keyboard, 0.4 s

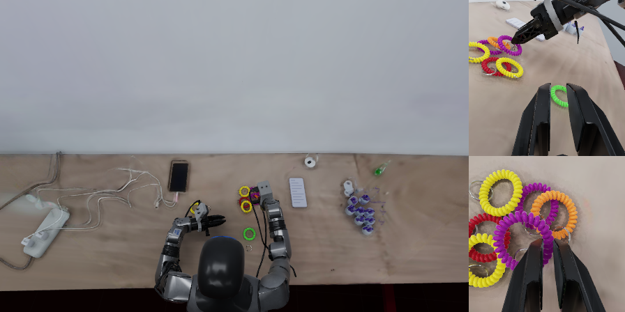R 140 1170 494, -19 79 58, 96 2 28, 8. L -25 1106 374, 96 17 23, 28 -39 -88, 14. Camera 1211, 2 85 52, 100 -2 0

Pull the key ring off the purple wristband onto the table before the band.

R> a40 r41 s59 i11 e2 j14 x8 L> d12 f3 s5 k7 q3 l6
